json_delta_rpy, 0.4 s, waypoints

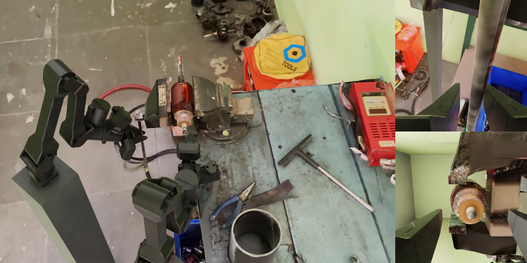R 307 -84 132, 80 61 -2, -2 -1 -100, 58. L 305 121 -28, 72 -49 -50, -49 -86 14, 19. Camera -248 -594 1325, 42 36 -83, 65 -76 -1

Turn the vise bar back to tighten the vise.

{"right": {"position": {"x": -0.2, "y": 0.0, "z": -0.2}}, "left": {"position": {"x": 11.7, "y": 13.5, "z": -0.5}, "rotation": {"roll": 9.5, "pitch": -6.4, "yaw": -4.5}, "grip": 0.21}}
